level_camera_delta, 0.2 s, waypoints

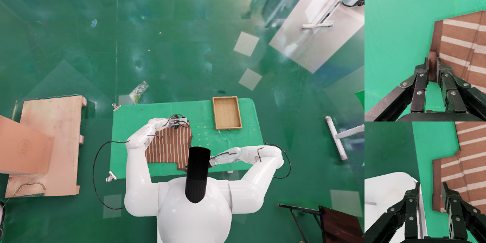R 52 1390 142, -69 71 -14, 9 27 96, 32. L 0 1415 528, 37 85 38, 11 37 -92, 12. Camera 1437, 1 94 35, 100 -1 0

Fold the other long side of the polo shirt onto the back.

R500500500500500500501 L498499500500500500488
